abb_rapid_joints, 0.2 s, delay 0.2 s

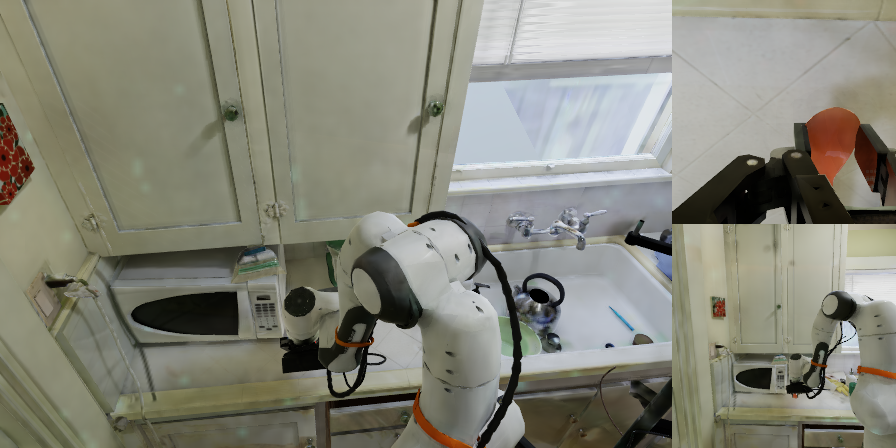R joints -9 11 3 -146 -61 169 85, 485 -18 66, 26 -19 -95, 54 84 -2, 32. Camera -132 365 1077, 62 -49 -61, -62 -78 0
MoveAbsJ [-8.8,10.5,2.8,-146.3,-61.0,169.4,85.0], vmax, fine, tool0;
g_MoveTo 32.3;

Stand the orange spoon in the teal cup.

MoveAbsJ [-10.6,-0.5,6.6,-150.1,-42.2,151.9,53.3], vmax, fine, tool0;
g_MoveTo 0.4;
